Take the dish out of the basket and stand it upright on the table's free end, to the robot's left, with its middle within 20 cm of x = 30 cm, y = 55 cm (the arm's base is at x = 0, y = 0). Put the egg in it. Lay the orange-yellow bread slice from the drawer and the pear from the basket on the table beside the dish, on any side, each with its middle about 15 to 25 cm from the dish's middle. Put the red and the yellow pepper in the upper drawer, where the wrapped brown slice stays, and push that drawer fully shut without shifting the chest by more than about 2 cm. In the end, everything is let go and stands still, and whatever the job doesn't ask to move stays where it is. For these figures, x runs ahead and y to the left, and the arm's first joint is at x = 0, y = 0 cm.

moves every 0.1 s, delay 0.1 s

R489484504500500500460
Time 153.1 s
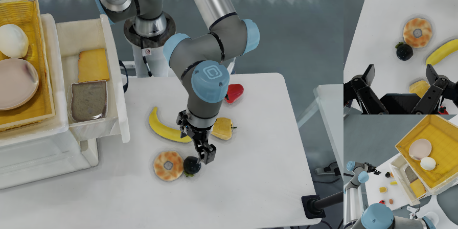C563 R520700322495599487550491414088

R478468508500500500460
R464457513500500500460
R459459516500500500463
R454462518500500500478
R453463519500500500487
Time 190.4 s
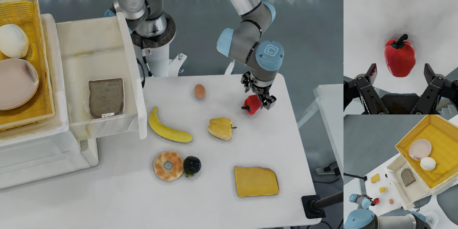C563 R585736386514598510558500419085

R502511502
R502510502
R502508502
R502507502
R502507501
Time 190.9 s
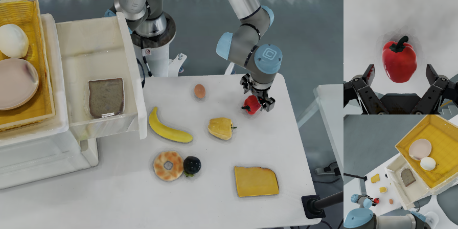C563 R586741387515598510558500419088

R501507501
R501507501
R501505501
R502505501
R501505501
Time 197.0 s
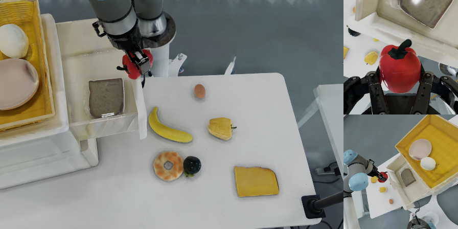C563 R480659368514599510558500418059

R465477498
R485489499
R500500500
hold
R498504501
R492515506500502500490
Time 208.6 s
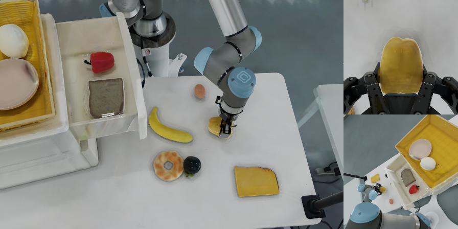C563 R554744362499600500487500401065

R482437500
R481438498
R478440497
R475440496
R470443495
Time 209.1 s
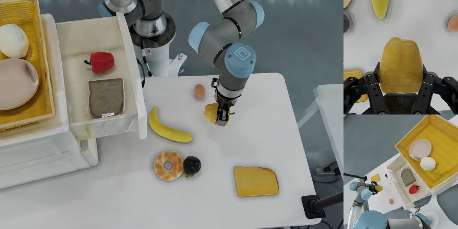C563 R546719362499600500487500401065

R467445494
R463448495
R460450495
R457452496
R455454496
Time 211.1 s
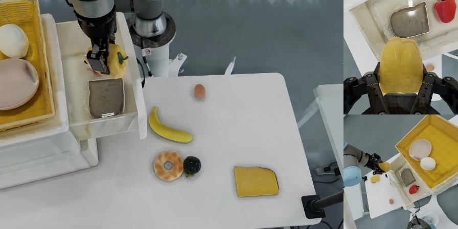C563 R467647359500600500487500401064

hold
R498507500
R495526498
R489552497
R484574499
R480587506
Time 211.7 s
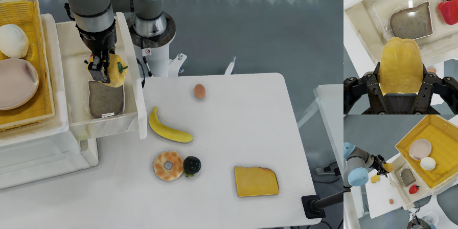C563 R465659358500600500487500401064

R479591514
R479584520
R483569521
R489544516
R495520508
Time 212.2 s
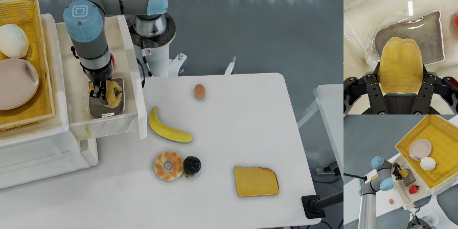C563 R457695364500600500487500401064

R498504502
hold
hold
hold
R499499500500500500520
R499499500500500500520
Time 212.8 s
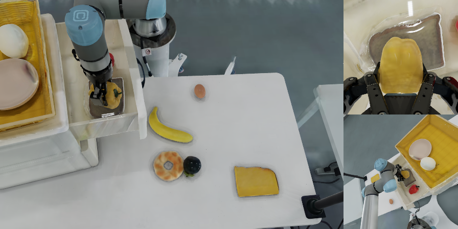C563 R456698366500600500487500401064

R500500500500500500520
R500500500500500500515
hold
hold
hold
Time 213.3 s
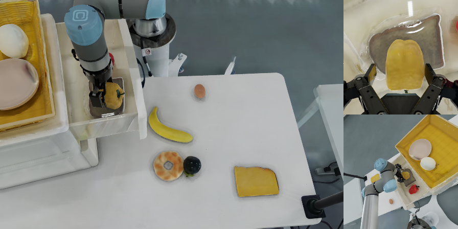C563 R456698366500600500487500401084

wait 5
R500491500
R500482500
R500471500
R500467500
R509461507500497502500
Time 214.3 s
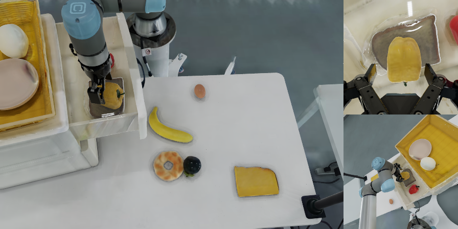C563 R456691366500600500487500401084

R518458515500494505500
R529459523500491507500
R532462525500490507500
R535465527500490507500
R535466528500490507500
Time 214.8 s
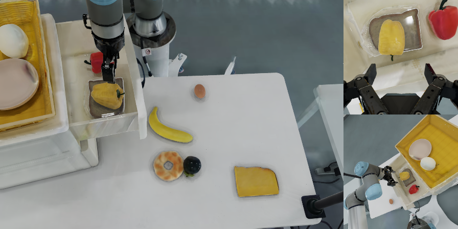C563 R465674374492600500498500400084

R535467528500490507500
R535468528500489507500
R536468528500490507500
R536468528499490507500
R523479517499494504500
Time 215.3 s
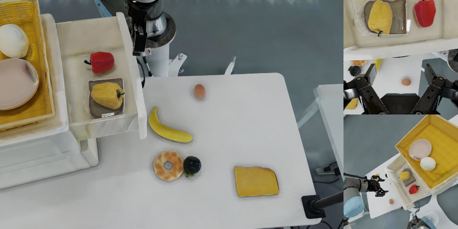C563 R481659387481598498514501401084

R510490507500497502500
hold
hold
hold
R500510499500499500500
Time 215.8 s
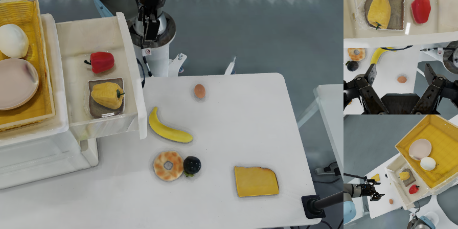C563 R485655390478598497518501402084

R501532496499497502500
R501559496499495503500
R500575498498494504500
R498573502499494504500
R497553503499496503500
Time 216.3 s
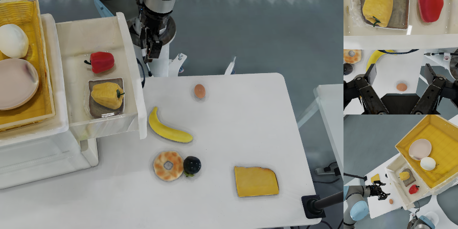C563 R485676389475597494523500403084

R499525502
R500506500
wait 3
R494500499
R488500497
R483499496
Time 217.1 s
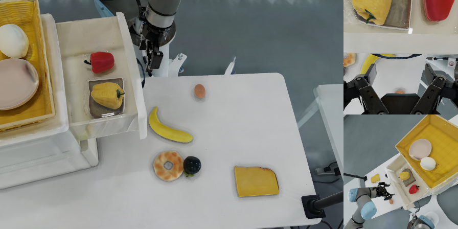C563 R484685389473596493526500403084

R484500496
R484500496
R484500495
R484500495
R484499495
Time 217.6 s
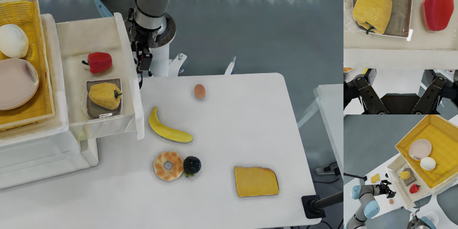C563 R477685388473596493526500403084

R484499495
R484499495
R484499495
R484499495
R483499495
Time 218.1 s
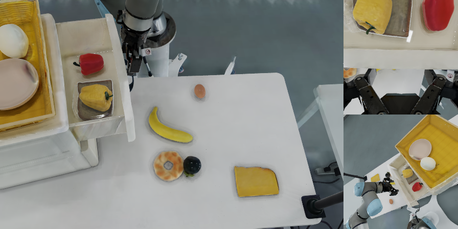C563 R470685386473596493526500403084

R484500496
R484499496
R484499496
R483499495
R483500495
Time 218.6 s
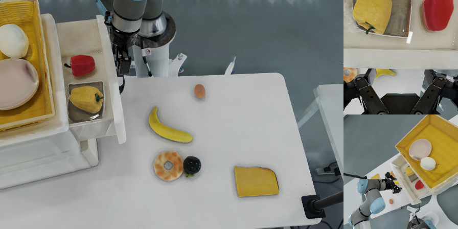C563 R463684384473596493526500403084

R483500495
R484499495
R485499495
R485499495
R484499495
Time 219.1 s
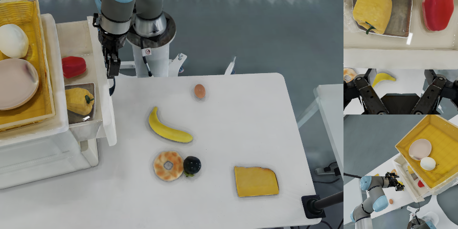C563 R456684382473596493526500403084

R483499496
R483499496
R484500496
R485500495
R486500495
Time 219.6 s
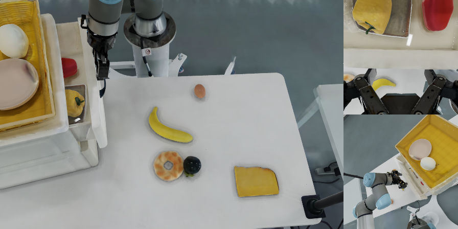C563 R449684380473596493526500403084

R490499497
R491499497
R491499498
R489500497
R490500497
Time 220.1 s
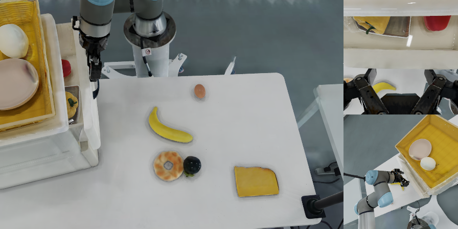C563 R444683379473596493526500403084

R492500497
R493499497
R493499498
R493500498
R494500498
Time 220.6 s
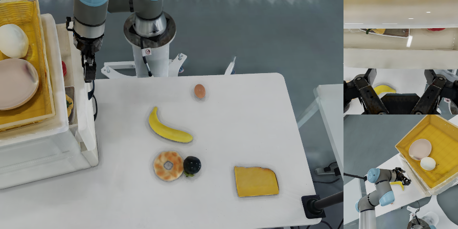C563 R441683378473596493526500403084

R495500498
R496499498
R496500499
R496500499
R496500499
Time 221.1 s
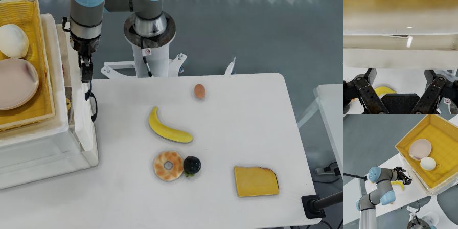C563 R439683377473596493526500403084

R496500499
R497500499
R497500499
R497500499
R497500499
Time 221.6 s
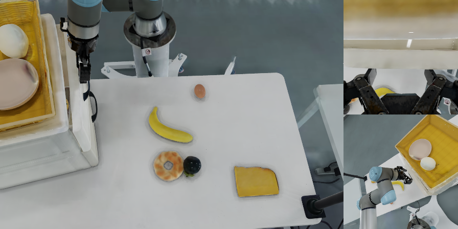C563 R437683377473596493526500403084

R497500499
R497500499
R496500498
R496500498
R497500499
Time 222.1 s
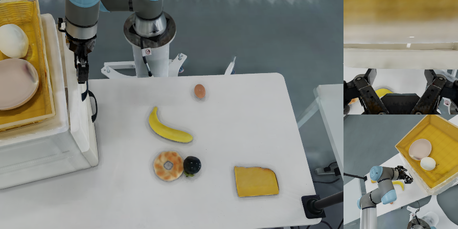C563 R436683377473596493526500403084

hold
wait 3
R505494501
R511488503
R506467503500502499500
R497451503499505498500
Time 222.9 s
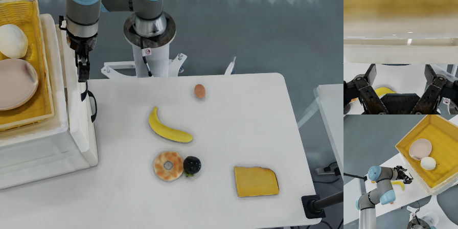C563 R438680377473596493525500403084

R486440504499512496500
R483442507499517495500
R479444509499520494500
R478445510499520494500
R485466507499513496500
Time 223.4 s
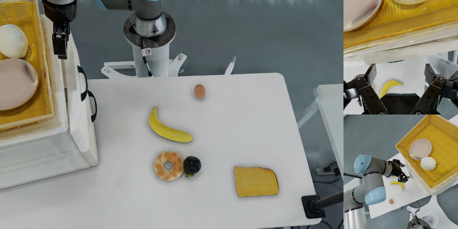C563 R432655380479598497505498400084

R493485503499506498500
hold
hold
hold
hold
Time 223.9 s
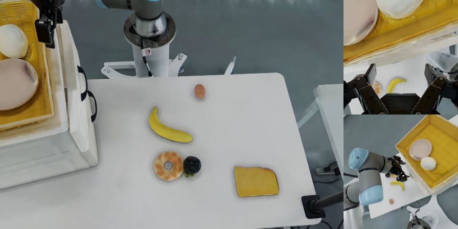C563 R429649381481598498496497400084

R492499499500506499500
R471495497499520494500
R444491496498538489500
R424490498497550486500
R423492502497549487500
R442496504498536490500
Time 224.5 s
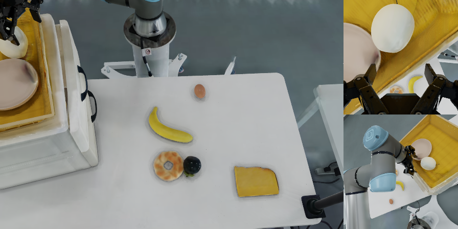C563 R409646380494600501452498412084

R471499503499517495500
R492501501500505499500
hold
hold
hold
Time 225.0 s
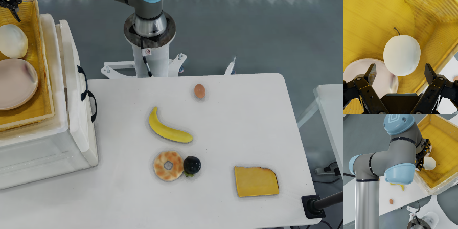C563 R398646381500600500433500426084

hold
R501505499
R501510500
R500514500
R500512500
R500511500
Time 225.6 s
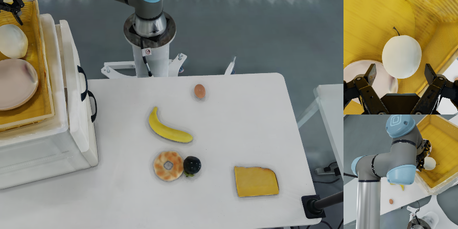C563 R398649381500600500433500426084

R500510500
R500508500
R500507500
R500507500
R500507500
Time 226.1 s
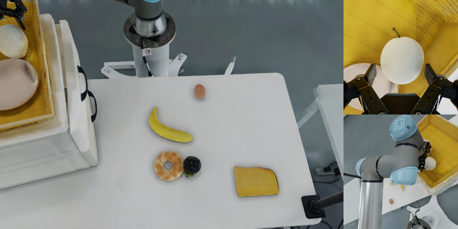C563 R398653381500600500433500426084

R500506500
R500506500
R500505500
R500505500
R500504500
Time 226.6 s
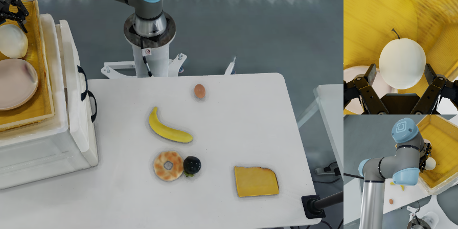C563 R398656381500600500433500426084

R500504500
R500503500
R500503500
R500503500
R500503500
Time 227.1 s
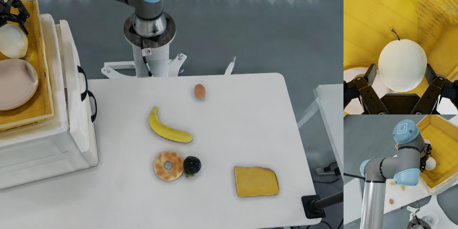C563 R398657381500600500433500426084

R500503500
R500503500
R500503500
R500503500
R500503500
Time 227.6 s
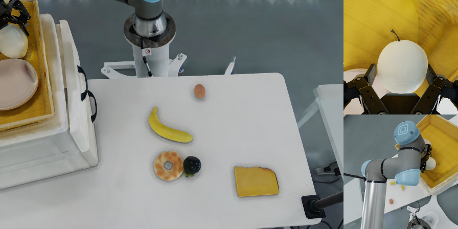C563 R398658381500600500433500426084

R500503500
R500502500
hold
hold
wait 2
R500500500500500500460
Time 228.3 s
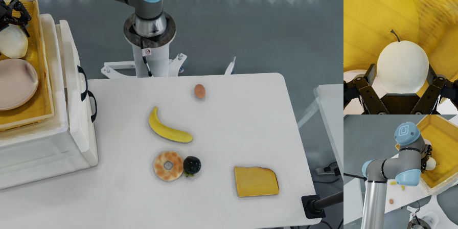C563 R398659381500600500433500426084

R500500500500500500460
R500500500500500500460
R500500500500500500460
R500501500500500500460
R500501500500500500460
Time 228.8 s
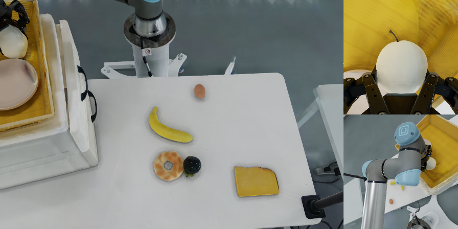C563 R398659381500600500433500426069

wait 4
R500493500
R500485500
R510469501
R519461502
R531457503
R535459503
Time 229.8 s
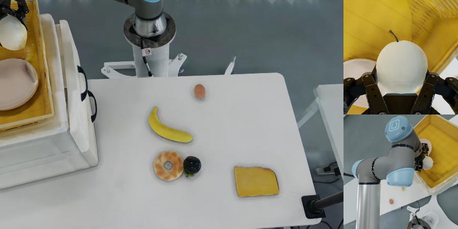C563 R403649381500600500433500426069

R540462504
R541463506
R542466509
R543468510
R527480507
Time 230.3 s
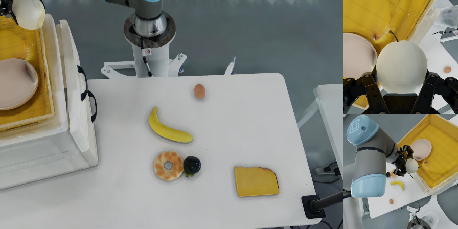C563 R420633384500600500433500426069

R512490503
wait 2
R502503496
R509514484
R522530467
R537548451
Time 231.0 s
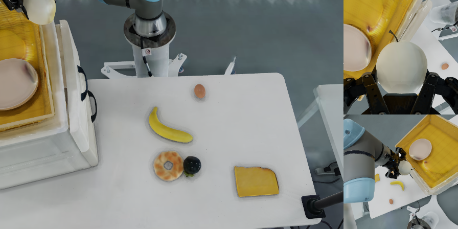C563 R427632382500600500433499426069

R552563442
R567577438
R582589441
R595598449
R604604462
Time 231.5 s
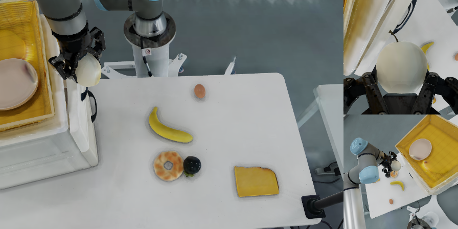C563 R455663357500600500433499426069

R570569480
R572570492
R579577502
R607605513
R598598527
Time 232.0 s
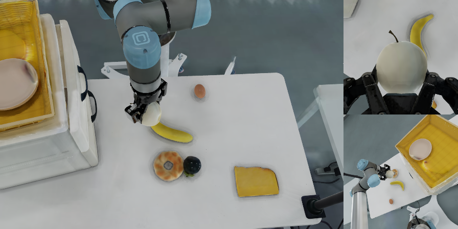C563 R493701350500600500433499426069

R586588538
R572577545
R558565545
R543552541
R530538533
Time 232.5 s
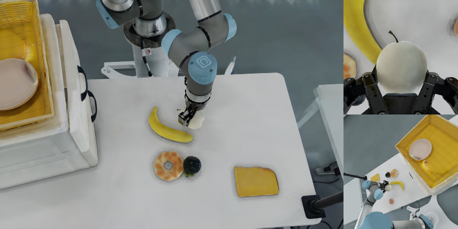C563 R528737367500600500433500426069

R517522522
R507510510
R502503502
hold
hold
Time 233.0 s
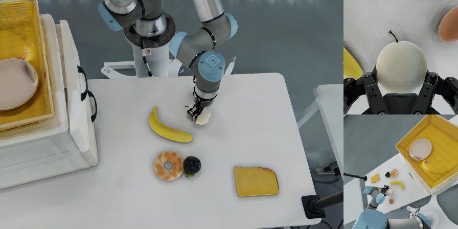C563 R534745374500600500433500426069

hold
hold
R500500500500500499519
R500500500500500499519
R499500500500500500519
R499500500500500500515
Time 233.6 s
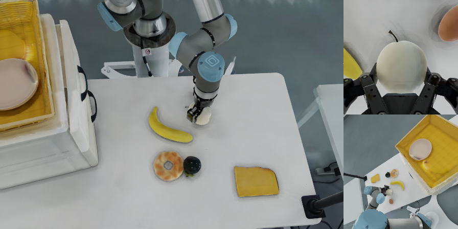C563 R534745374500600500433500426079

hold
hold
hold
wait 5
R500489500
R500479500
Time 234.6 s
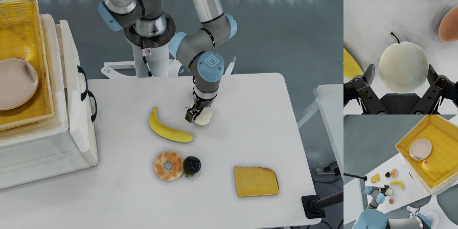C563 R534744374500600500433500426088

R500465500
R501460500
R491449499
R482443498
R472439496
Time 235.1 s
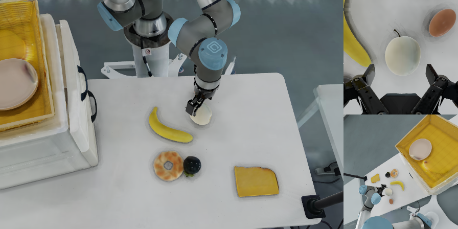C563 R532728374500600500433500426088

R469441496
R465443496
R463444496
R461445496501509497500
R460446496502517495500
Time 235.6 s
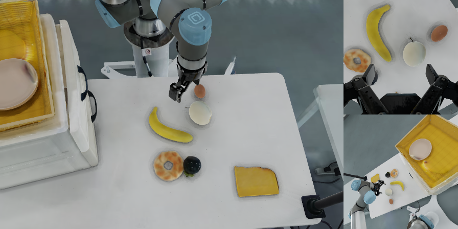C563 R517702373501600500432500426088

R458448497503523493500
R457449497503522493500
R455451497503521492500
R455452497503521492500
R453453498503522493500
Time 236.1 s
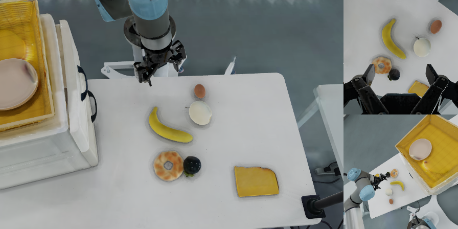C563 R498679371512599503413512452088

R452453498503522493500
R451455498503522493500
R451456498502522492500
R449458499503522493500
R448459499503522493500
